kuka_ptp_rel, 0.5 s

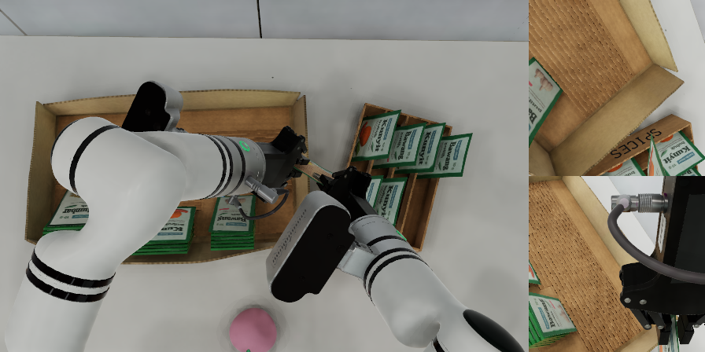R joints 45 104 -118 -101 -155 -79 177, 442 -56 194, 57 23 -79, 77 -48 42, 2. L joints -70 -118 71 54 146 86 -262, 464 -18 200, 22 -42 -88, 77 -48 42, 13. Camera 306 -3 863, 21 3 -98, 2 -100 -3

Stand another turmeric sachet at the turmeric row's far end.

R: GRIP(0.6)
L: PTP_REL {A1 0.71, A2 1.36, A3 3.64, A4 0.23, A5 -3.15, A6 -1.03, A7 -1.41}
L: GRIP(0.0)
